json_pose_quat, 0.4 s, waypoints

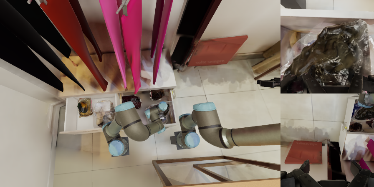R 268 -577 1103, 48 0 -88, -4 100 -2, 88. L 287 -105 349, 0 0 -100, -1 100 0, 68. Camera 41 109 1764, 32 -3 -95, -10 -100 0
{"right": {"position": [0.268, -0.577, 1.103], "rotation": [0.248, -0.020, 0.969, -0.007], "gripper": 0.088}, "left": {"position": [0.287, -0.105, 0.349], "rotation": [0.002, 0.007, -1.000, -0.001], "gripper": 0.068}}

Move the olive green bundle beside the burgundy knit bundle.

{"left": {"position": [0.288, -0.103, 0.331], "rotation": [0.002, 0.013, -1.000, -0.002], "gripper": 0.065}}
